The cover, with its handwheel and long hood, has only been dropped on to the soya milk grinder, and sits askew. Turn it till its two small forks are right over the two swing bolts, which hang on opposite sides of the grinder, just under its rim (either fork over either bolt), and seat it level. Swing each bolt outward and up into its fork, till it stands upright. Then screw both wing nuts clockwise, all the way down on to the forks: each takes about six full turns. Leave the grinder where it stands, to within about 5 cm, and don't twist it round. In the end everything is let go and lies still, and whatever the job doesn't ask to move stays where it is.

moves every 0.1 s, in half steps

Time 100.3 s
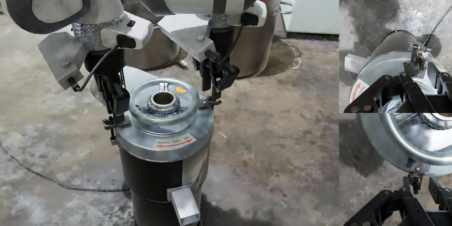C540 R520615400501600500442501582038e527463326 L469616382503600499444502583037e422460332

R514470496501362503510 L473468492499358506511
R516482495501350503500 L474478490499346506500
R514488499501344503500 L477480492502340505500
R511488504505342503500 L480482496504338505500
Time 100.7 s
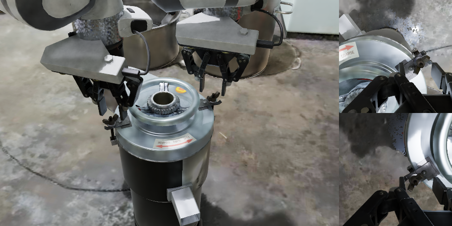C540 R521614398501600497403502522044e533460328 L468615380500600497403501524044e427458329

R508488507507340504500 L480480498505338503500
R505486507506340506500 L481480501505338503500
R505486507506340506500 L485478506508336502500
R507486508506340506500 L485476507508336502500
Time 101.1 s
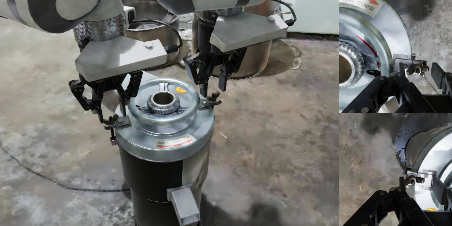C540 R521614398501600497416499446044e539458332 L467616380499600496415497448043e434457327

R506486510506340506500 L485476506508336502500
R506486510506340506500 L485476506508336502500
R504486509508340507500 L485476507508336502500
R504486509508338507500 L483476507508336502500
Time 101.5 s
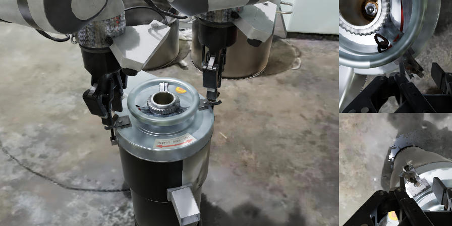C540 R522614398502600496479496402044e545458336 L468616380499600496478496402043e441457324

R500514509508368507500 L485506507509366500500
R496542507508398507500 L489534508509396500500
R493540508509436505500 L486532508509434500500
R492532510509462505500 L483524511508458502500
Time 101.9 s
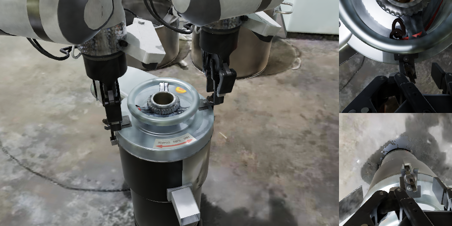C540 R522618397502600496526496404044e548459339 L468619378500600497525497403043e445458324

R492518511509478505500 L480508516508474502500
R491504516509484505500 L483496518507482499500
R492498519509488505468 L485490519507486499468
R495498518507488504468 L485492519507486499468
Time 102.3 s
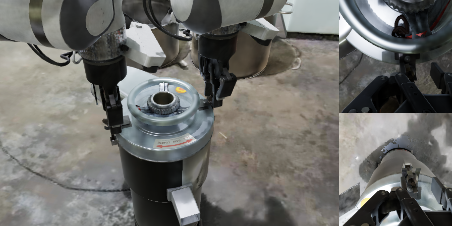C540 R521619398501600498532498405037e548460341 L468620379500600497530497405037e446460325

R497500514505492503471 L485492519507488499470
R498502508504496502480 L488494509504490500479
R498502504502524501489 L494496503504520500488
R498504495500550500500 L499496497502548501500
